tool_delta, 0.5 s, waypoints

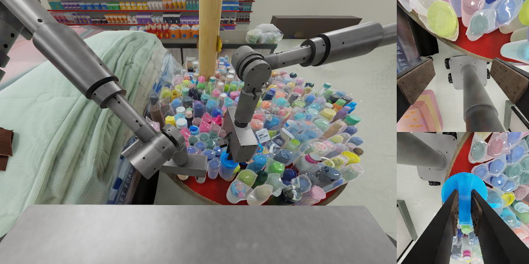R 118 422 259, 1 100 -1, -7 1 100, 13. L -46 503 218, 2 99 15, 99 0 -12, 78. Base. Head 0 49. Camera 751, 0 75 66, 100 0 0

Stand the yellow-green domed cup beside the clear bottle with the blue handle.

R500504622499500500494 L500500500 B500500500 E500499
